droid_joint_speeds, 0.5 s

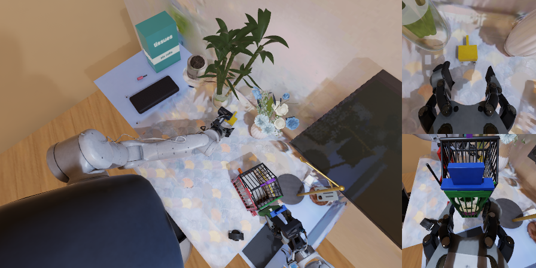R joints 4 -65 -61 -42 -42 -49 -72, 496 -136 165, -4 94 -34, 100 4 0, 68. L joints 74 -78 -74 -85 74 42 -35, 528 323 61, 71 38 -60, 47 -88 0, 76. Camera 230 -11 1020, 15 33 -93, 91 -41 0

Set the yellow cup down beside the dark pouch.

[0.00, 0.00, 0.00, 0.00, 0.00, 0.00, 0.00, 0.57, -0.01, -0.10, -0.11, 0.07, 0.11, -0.07, 0.00, 0.37]
